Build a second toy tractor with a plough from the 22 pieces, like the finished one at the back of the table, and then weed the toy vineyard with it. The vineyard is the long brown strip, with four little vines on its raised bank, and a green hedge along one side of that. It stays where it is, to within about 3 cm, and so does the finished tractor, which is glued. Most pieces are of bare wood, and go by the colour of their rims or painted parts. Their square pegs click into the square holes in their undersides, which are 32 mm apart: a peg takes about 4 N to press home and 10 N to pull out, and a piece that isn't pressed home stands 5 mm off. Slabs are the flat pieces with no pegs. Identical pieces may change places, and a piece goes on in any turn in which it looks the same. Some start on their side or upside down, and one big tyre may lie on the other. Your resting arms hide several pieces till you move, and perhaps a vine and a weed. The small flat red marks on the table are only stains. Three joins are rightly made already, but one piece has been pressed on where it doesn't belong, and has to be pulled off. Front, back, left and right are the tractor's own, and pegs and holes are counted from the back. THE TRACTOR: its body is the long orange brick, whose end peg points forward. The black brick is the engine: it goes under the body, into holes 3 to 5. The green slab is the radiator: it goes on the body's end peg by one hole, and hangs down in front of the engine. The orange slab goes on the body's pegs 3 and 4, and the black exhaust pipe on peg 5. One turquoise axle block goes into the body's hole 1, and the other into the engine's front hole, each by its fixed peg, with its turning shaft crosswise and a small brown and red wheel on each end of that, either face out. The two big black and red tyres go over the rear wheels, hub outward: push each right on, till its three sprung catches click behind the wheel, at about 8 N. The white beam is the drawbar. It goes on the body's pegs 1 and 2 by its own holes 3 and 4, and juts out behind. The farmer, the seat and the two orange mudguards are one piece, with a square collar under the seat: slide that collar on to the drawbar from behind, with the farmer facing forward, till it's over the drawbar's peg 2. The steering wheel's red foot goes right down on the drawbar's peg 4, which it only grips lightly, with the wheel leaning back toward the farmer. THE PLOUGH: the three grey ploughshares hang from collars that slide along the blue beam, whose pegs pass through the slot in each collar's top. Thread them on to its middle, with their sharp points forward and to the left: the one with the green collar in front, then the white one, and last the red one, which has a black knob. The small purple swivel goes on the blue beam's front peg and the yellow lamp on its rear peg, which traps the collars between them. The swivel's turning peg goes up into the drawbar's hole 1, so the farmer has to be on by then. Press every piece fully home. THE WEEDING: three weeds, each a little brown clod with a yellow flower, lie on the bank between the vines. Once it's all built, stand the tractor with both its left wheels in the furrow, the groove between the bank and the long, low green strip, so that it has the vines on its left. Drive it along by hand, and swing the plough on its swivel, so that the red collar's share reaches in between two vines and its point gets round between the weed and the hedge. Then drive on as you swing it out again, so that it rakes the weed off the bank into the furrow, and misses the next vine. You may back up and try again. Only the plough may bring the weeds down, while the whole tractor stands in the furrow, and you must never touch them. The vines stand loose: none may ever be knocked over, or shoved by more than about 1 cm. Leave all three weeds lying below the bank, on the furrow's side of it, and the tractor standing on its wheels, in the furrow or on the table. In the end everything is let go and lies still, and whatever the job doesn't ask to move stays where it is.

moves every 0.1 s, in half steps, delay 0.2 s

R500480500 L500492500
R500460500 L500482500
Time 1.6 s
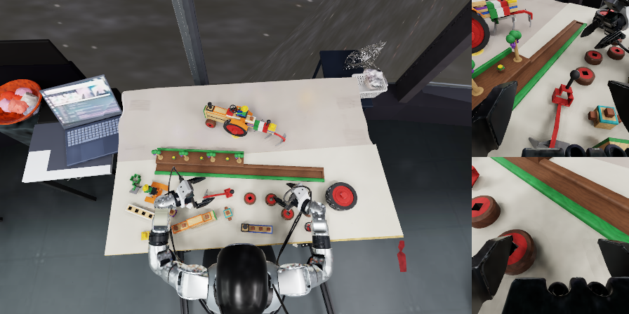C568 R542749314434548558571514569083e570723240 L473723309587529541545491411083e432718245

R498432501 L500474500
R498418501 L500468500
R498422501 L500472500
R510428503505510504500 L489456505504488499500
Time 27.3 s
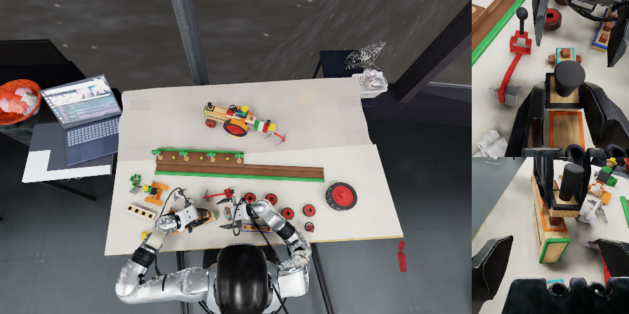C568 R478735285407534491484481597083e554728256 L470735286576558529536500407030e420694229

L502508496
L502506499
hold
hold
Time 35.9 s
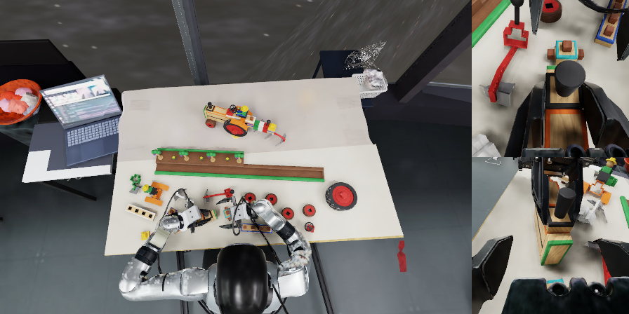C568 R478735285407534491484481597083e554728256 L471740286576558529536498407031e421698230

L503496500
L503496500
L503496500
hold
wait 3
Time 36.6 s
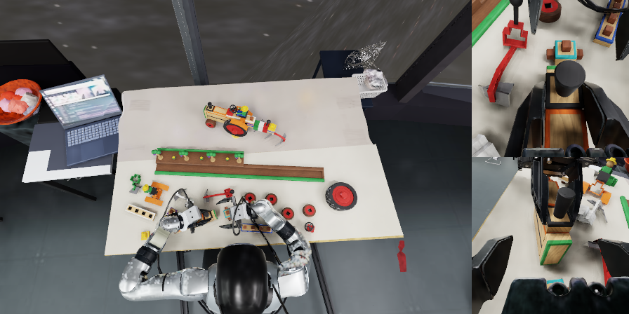C568 R478735285407534491484481597083e554728256 L471740286576558528536498407031e421698230

hold
L498500501500500500520
L500502500498500501520
L499502498498500501513
L498506497
L489488495
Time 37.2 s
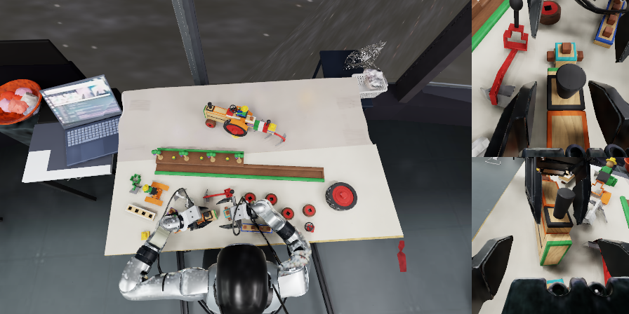C568 R478735285407534491484481597083e554728256 L472739286576558528535499406048e421697231

L480472492
L463454483495500506500
L453442480493502515500
L447456482494502522505
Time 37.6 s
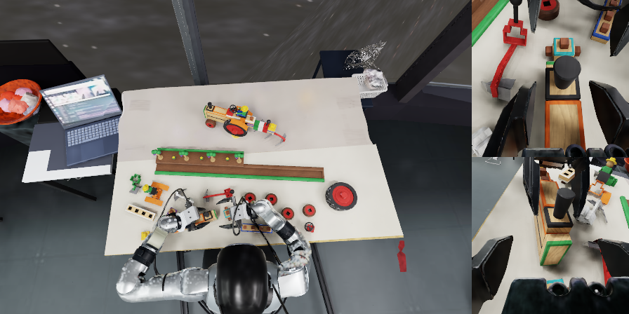C568 R478735285407534491484481597083e554728256 L469738284575561526535497406048e421694229

L447472492496500525505
L450490492497498527500
L463500493496498518500
L469506495498496514500
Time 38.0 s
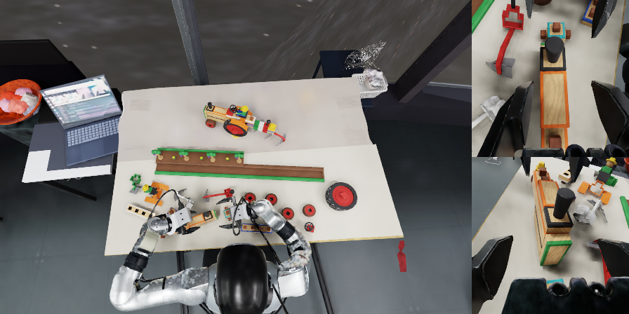C568 R478735285407534491484481597083e554728256 L460732280567571521533496406053e421687226

L470514497497494512500
L469516495495492514500
L472514496497494512500
L476514498497494510500
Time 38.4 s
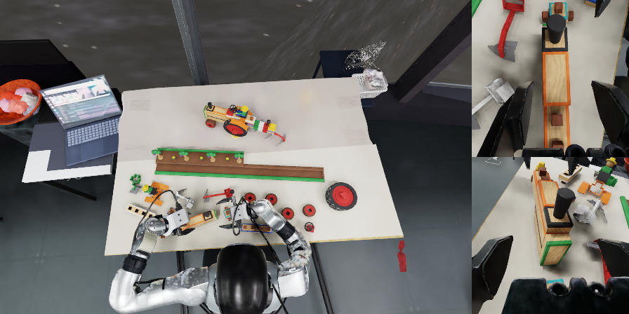C568 R478735285407534491484481597083e554728256 L456733279561577520533498406053e421687224

L478514496497494510500
L478514496497494510500
L476514495497494510500
L483508497497496507500
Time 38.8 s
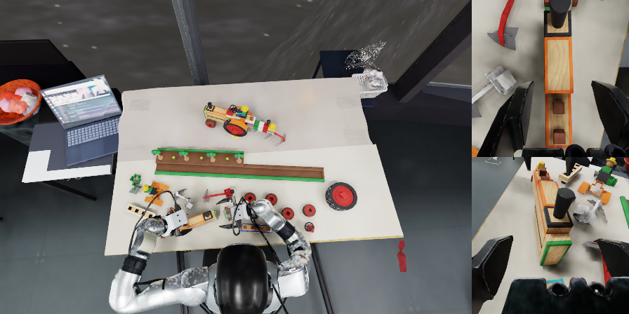C568 R478735285407534491484481597083e554728256 L453734278556580520535500406053e421687224

L489506498497496502500
L493504497
L493504497
L493504497
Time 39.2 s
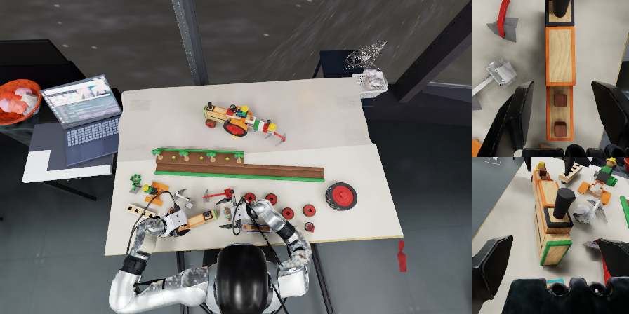C568 R478735285407534491484481597083e554728256 L451735278553582520535500406053e421686223

L492504499
L494504499
L497502500
hold
hold
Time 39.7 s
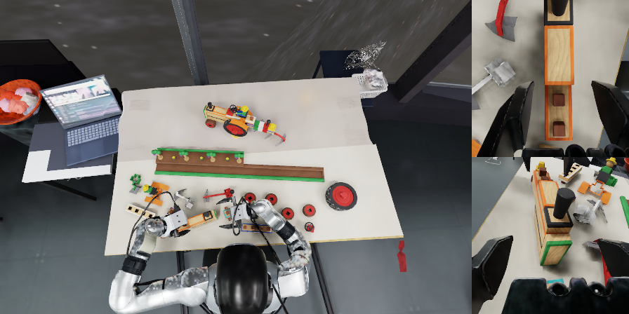C568 R478735285407534491484481597083e554728256 L451735278553582520535500406053e421687223

Le499530496
Le501560494
L500504497e506578498
L500510490495502504500
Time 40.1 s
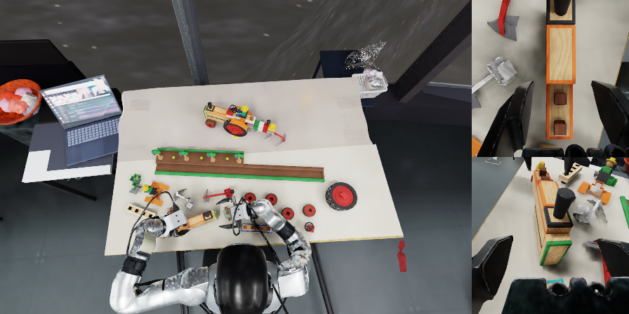C568 R478735285407534491484481597083e554728256 L451735279554582521537500407053e421689223

L501506494
L503502498
L506500501
L504498502
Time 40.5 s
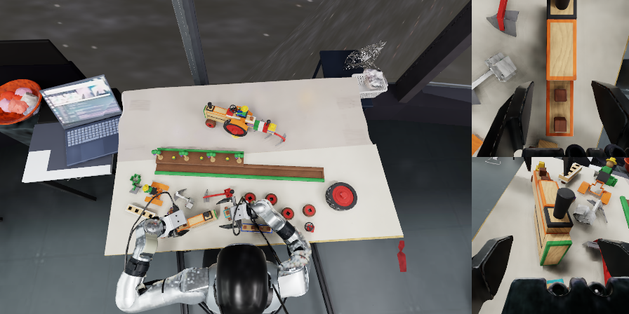C568 R478735285407534491484481597083e554728256 L450736278552583520537499407053e421696223

hold
hold
hold
hold
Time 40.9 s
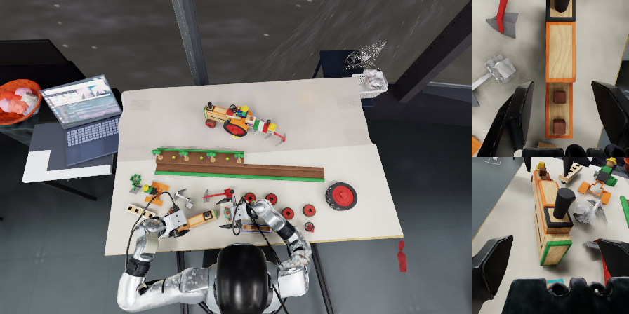C568 R478735285407534491484481597083e554728256 L451736278553583520537499407053e421697223

hold
hold
L512520506
L521536509
L519534506
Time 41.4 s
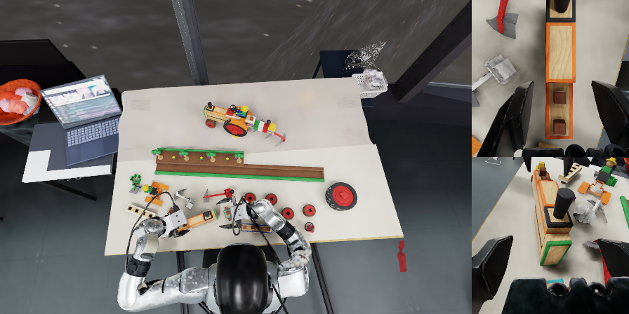C568 R478735285407534491484481597083e554728256 L451736278553582520536499407053e421698223

L517532503
L515530504
L516530505
L514526502
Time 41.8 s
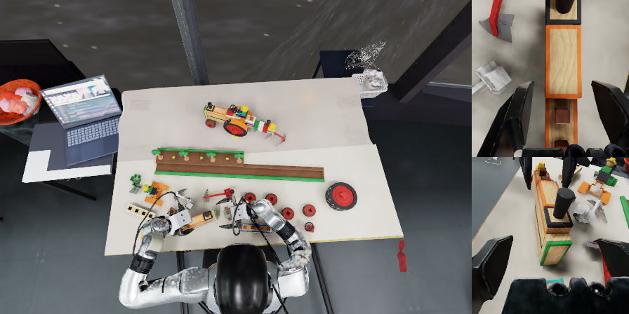C568 R478735285407534491484481597083e554728256 L454741279553582520536499407053e421699225

L508518501
L506514501500498503500
L507514503
L508514501
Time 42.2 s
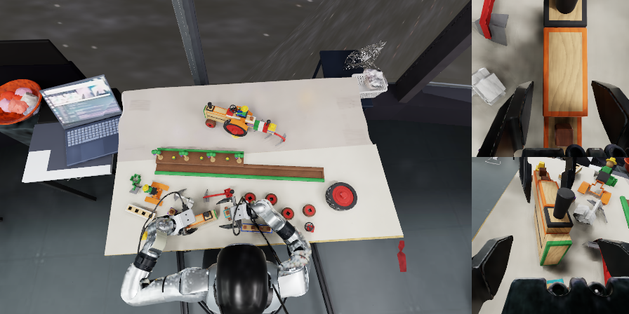C568 R478735285407534491484481597083e554728256 L456745280553583520536499407053e422701227

L510516503
L508514501
L506510501498500501464
L502506499498500501464
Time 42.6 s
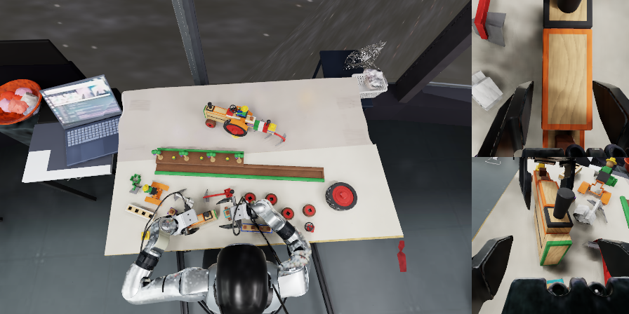C568 R478735285407534491484481597083e554728256 L458748280552583520537500407053e422702227

L500502500500500500477
L499502498500502500487
L500502500500502500487
L500502500500500500487
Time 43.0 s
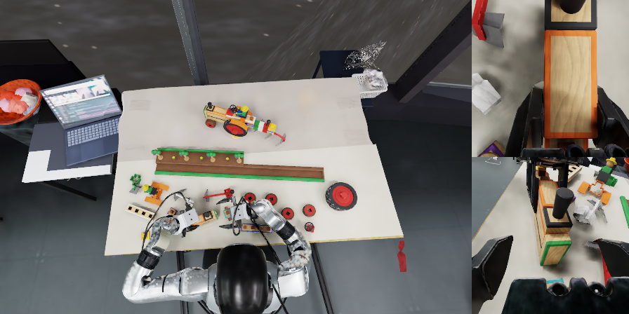C568 R478735285407534491484481597083e554728256 L458748281552583520537500407031e422702228

hold
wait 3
L499482498
L499462498
R479496485494490499500 L502452489503508488490
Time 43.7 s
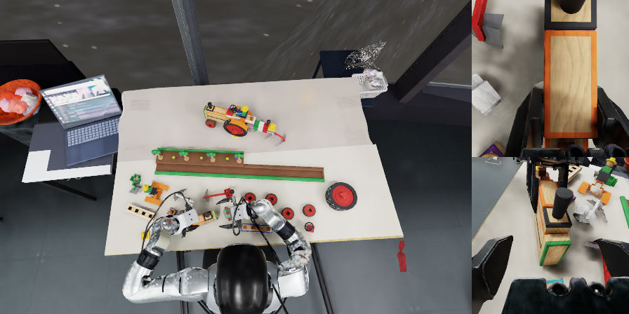C568 R478735285407534491484481597083e554728256 L458748281552583520536500407031e422702228

R462492471489480498500 L510450483507520473490
R456498473484476492500 L484446485511520467490
R461506484483478487500 L458436493516514468490
R474510494488486487500 L456446497514508475490
